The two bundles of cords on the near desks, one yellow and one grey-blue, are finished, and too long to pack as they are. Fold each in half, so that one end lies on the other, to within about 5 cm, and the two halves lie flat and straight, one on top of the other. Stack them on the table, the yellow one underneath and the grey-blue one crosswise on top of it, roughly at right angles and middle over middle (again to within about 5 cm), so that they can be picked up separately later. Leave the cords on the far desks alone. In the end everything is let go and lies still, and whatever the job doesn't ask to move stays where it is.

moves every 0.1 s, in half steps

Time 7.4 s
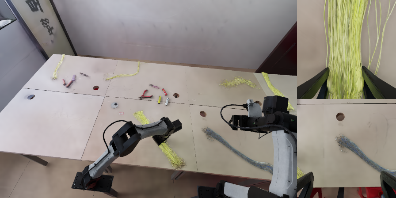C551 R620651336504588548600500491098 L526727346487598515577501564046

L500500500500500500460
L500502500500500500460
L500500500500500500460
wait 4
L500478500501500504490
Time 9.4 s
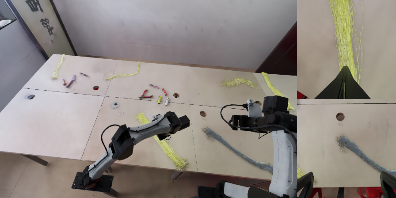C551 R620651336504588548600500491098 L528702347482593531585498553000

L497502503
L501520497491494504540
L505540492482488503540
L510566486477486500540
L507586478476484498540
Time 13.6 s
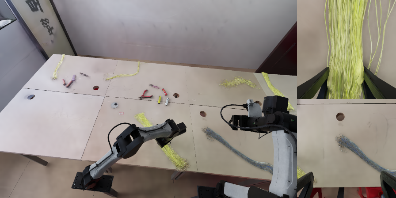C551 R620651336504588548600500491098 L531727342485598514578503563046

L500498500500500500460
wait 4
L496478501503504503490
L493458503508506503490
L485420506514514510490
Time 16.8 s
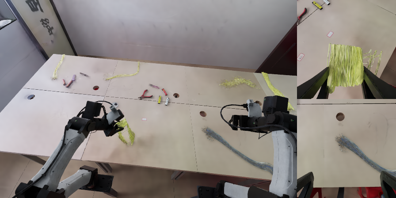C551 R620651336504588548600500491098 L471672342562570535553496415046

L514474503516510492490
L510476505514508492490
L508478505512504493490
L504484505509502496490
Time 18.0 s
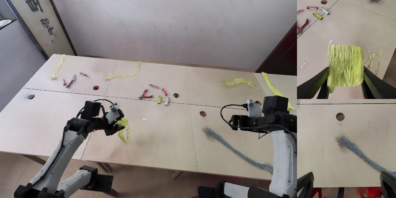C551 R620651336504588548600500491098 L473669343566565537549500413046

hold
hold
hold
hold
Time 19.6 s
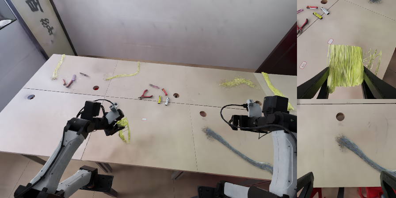C551 R620651336504588548600500491098 L473669343566565537549500413046

hold
hold
hold
hold
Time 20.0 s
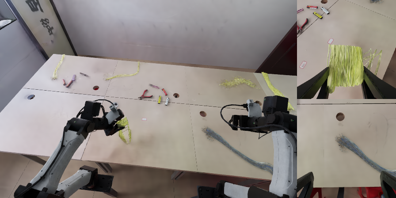C551 R620651336504588548600500491098 L473669343566566537550500413046

hold
L517510511
L534520521
L562532539
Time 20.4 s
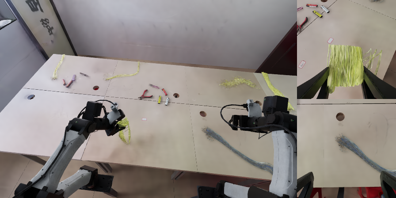C551 R620651336504588548600500491098 L475672344565567537550499413046

L585540555
L599540569503498501490
L603536579504494500490
L605530584505492502490
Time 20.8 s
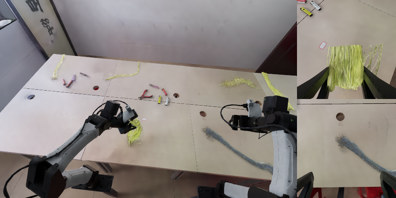C551 R620651336504588548600500491098 L488681349564570531547496412046

L606522588508492503490
L609516589508492505490
L610518586507494508490
L607528579504494511490
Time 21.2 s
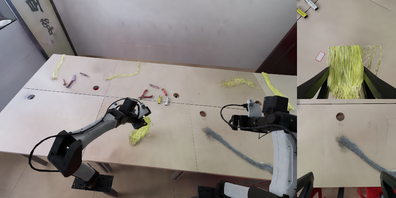C551 R620651336504588548600500491098 L505690361558576530549496413046

L606538575503496514490
L601552569499496515490
L597560564498498516490
L590570556494498519490
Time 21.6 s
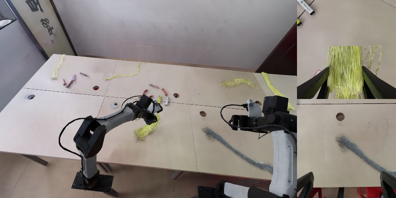C551 R620651336504588548600500491098 L521700372552581528550498413046

L585578549493498520490
L578578541491498523490
L569580534491498523490
L554576524491500521490
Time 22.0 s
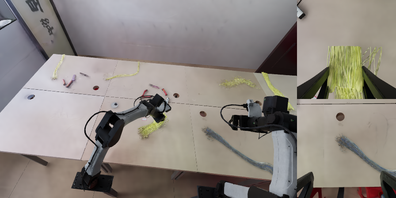C551 R620651336504588548600500491098 L534711380544586525550500413046

L545572517491500521490
L536566510490500519490
L533560509491500516490
L528554500493500515490
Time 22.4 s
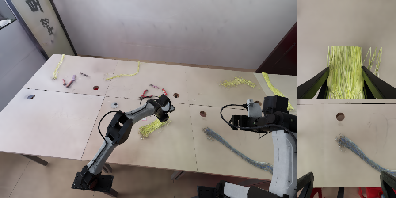C551 R620651336504588548600500491098 L539719384539589522551500414046

L523548500494500513490
L516538492495502510490
L509528490497502508490
L506522489497502508490
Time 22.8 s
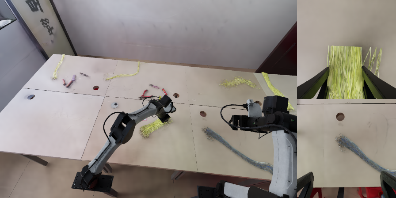C551 R620651336504588548600500491098 L541722385536591521551500414046

L507520491498502507490
L507520491498502505490
L507524491
L507522491
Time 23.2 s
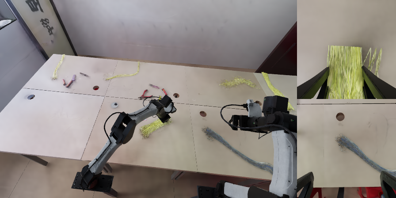C551 R620651336504588548600500491098 L541723384536591521551500414046

L504516494
L500506496
hold
hold
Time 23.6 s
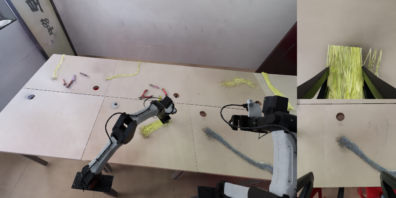C551 R620651336504588548600500491098 L542724383534592520550500413046

hold
hold
hold
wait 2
R513508495496488500486 L498500501501500502526
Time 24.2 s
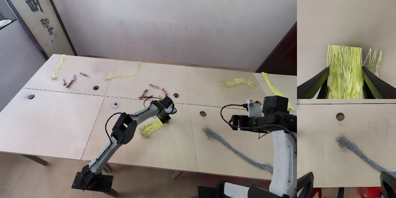C551 R620651336504588548600500492095 L542724383534592520550500413047

R526518490492474501486 L498500501501500502526
R552546478485450499492 L500498500502500499523
R564568471480428499500 L503492501
R572594464478412498500 L500472500504500494512
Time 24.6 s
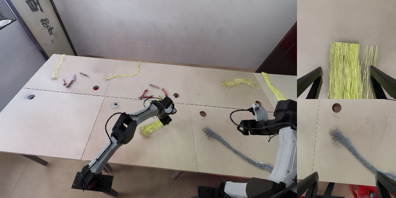C551 R633658333499591541600498507084 L541725383533592520550500413074

R570614460476402498500 L496450500507498491512
R567626462480402499500 L470408494510492488507
R566628464486404497500 L450354493514486482500
R565632469492412495500 L420314492517478478500
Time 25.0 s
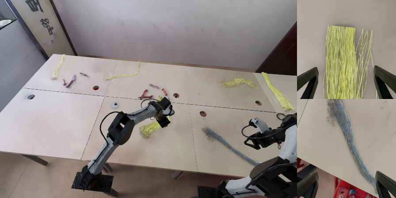C551 R645676326486596525591502541084 L537723379531593518552499414083

R567634472495420491500 L402298497521472477500
R565640475496430491500 L374318495518464480500
R564646478496438489500 L359346490512460487500
R553644482496450491500 L350376478508460493500
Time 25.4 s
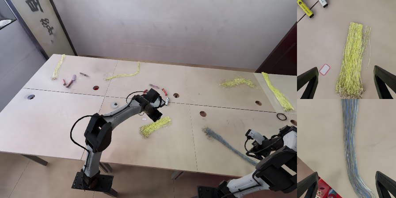C551 R657702322481597516572502570084 L518692376536588532565500424083

R543640488498460490500 L346392471503460497500
R528612494499472492500 L336402462500458500500
R516584498502482493500 L330404458501458502500
R511546500502488495500 L326412453499458503500
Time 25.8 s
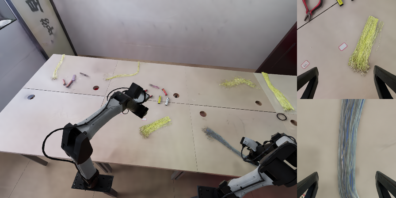C551 R661718320483598513562501578084 L497678372531587539578500438083

R502524499500494500500 L322418448497458503500
R496512495 L321428446493458505500
R489512489496498506500 L322436442491458505500
R487510488495498508500 L324442437491460505500
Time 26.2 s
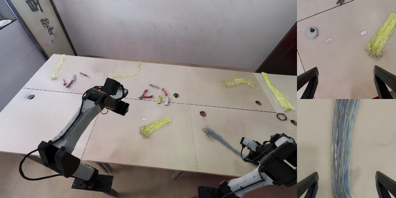C551 R663720322486598515561496579084 L465665366518588543592500461083

R485510489495498508500 L326438436494460502500
R485508489495498508500 L337438438498466501500
R486506490496498506500 L351442439500470500500
R488502492498500505500 L389456446500480500500
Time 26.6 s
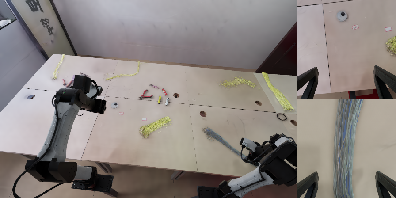C551 R662721321484598513560499580084 L437657360505590544599501486083

R491502493 L418468454500488500500
R494500496 L462478467
L487482477504504499500
L503482486506508498500
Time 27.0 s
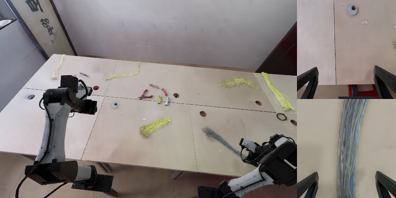C551 R661721320483598512560500580084 L429656356502591542600502491083

L505482490507506497500
L503480490510504498500
L501482491510504498500
L502484493508502499500
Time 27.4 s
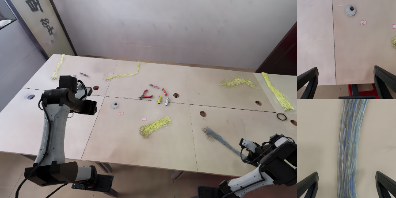C551 R661721320483598512560500580084 L429655356504590543599501489083

L503490497
hold
hold
hold
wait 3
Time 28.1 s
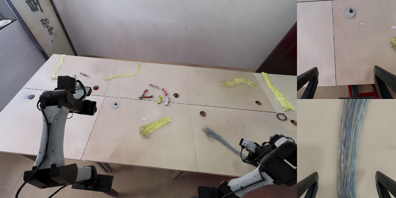C551 R661721320483598512560500580084 L429653355504589545599501489083

hold
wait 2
R503504501
R503510501
R504514500500502500500
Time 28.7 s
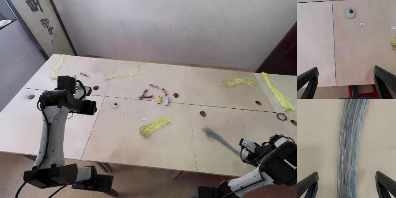C551 R661721320483598513560500580084 L429653355504589545599501489083

R505518502
R508522503499504498500
R508524503
R505528502
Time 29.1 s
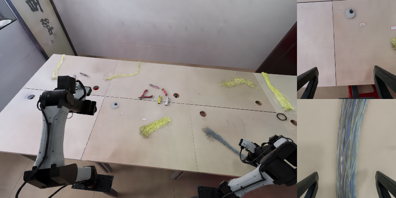C551 R661723320483598513561500579084 L429653355504589545599501489083

R505530502
R504528500
R504528500
R504528500
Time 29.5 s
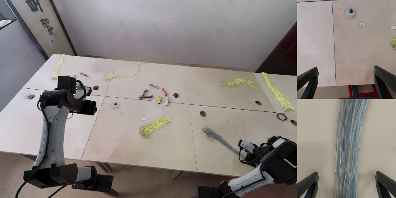C551 R661726320483598513561500579084 L429653355504589545599501489083

R504528500
R504528500
R500500500500500500500
hold
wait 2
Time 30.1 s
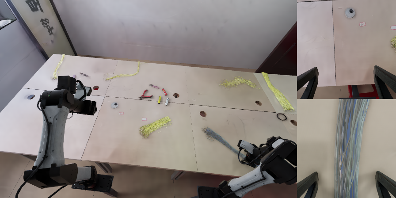C551 R661727320483598513561500579084 L429653355504589545599501489083

R500502500500500500460
R500502500500500500460
R500502500500500500460
R502502499500500500460
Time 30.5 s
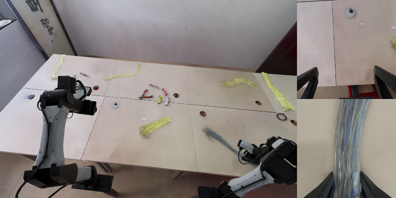C551 R661727320483598514561499579037 L429653355504589545599501489083

R502502499500500500464
R502502499500500500466
R502502499500500500466
R502502499500500500466
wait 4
R498480501501500504490
R499458503503500507490
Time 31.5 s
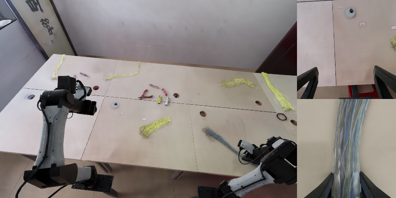C551 R661726320482597514561500579036 L429653355504589545599501489083

R494418507508502514490
R490384514513502517490
R470350522519504523490
R449328528521506528490
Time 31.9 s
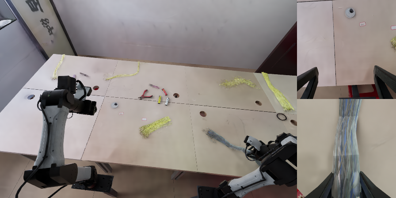C551 R663712323477595520563499578036 L429653355504589545599501489083

R422322538525510531490
R406326545524514536490
R380340550523520538490
R365350560523524538490
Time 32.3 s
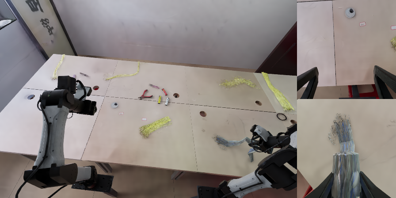C551 R655691329469589532567496574036 L429653355504589545599501489083

R349364560524528536490
R345374559525532531490
R338392551524536529490
R335412546523538527490
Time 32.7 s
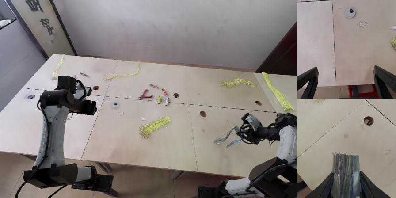C551 R632673337463581545574497567036 L429653355504589545599501489083

R338430536523542526490
R343440532523544521490
R349450519522546517490
R358458514522548513490
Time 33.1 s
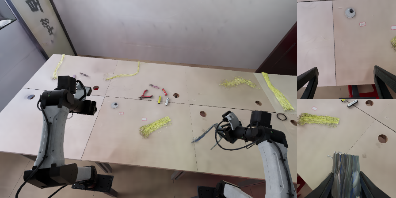C551 R597667336461574554581500558036 L429653355504589545599501489083

R369470499521554511490
R379478491521558511490
R394484480523562510490
R408484477523564510490
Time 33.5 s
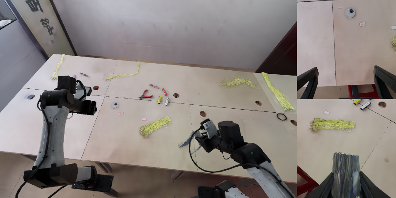C551 R570670326466574558585499552036 L429653355504589545599501489083

R433484481524564512490
R451480484525562514490
R475478497525556516490
R486478503523548515490
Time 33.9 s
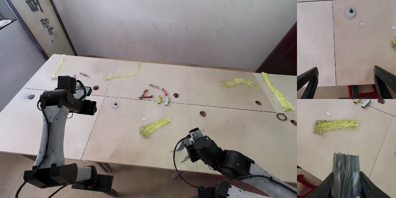C551 R558673319474572564591497540036 L429653355504589545599501489083

R502476512520538514490
R508472516518528513490
R509470518515520511490
R506470515514514510490
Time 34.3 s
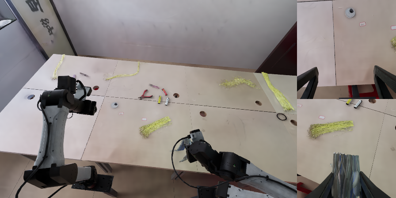C551 R559673319482570569596497529036 L429653355504589545599501489083

R503472514514510510490
R501472513514510510490
R498474511512506508490
R497476510510504509490
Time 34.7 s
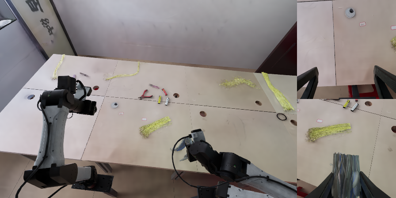C551 R559672320483567572597497525036 L429653355504589545599501489083

R496482506507502506490
R495488504504502505490
R496492501
R496496501
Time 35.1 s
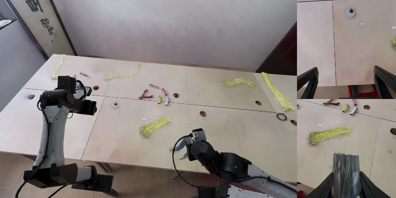C551 R559670320483565574597498524036 L429653355504589545599501489083

R496496501
R496496500
R497498499
R497498499
